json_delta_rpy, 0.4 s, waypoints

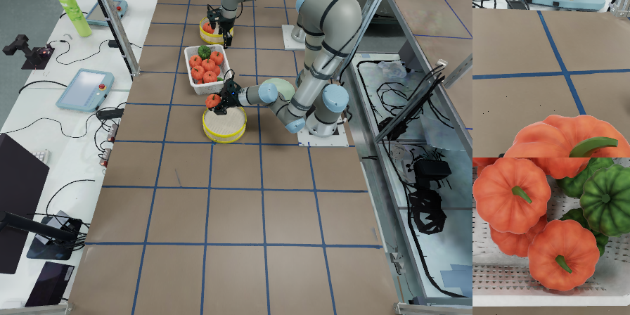R 514 -29 199, 18 -20 -96, 31 -92 24, 89. L 551 340 138, 79 -30 -53, -25 -95 17, 72. Camera 460 1128 1017, -2 -49 -87, -100 -1 3

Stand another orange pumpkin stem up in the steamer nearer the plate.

{"right": {"position": {"x": 28.1, "y": -7.5, "z": -62.8}, "rotation": {"roll": 2.5, "pitch": -2.3, "yaw": 0.8}, "grip": 1.00}, "left": {"position": {"x": -1.9, "y": 0.5, "z": -26.0}, "rotation": {"roll": -0.1, "pitch": 0.0, "yaw": 0.0}, "grip": 0.50}}
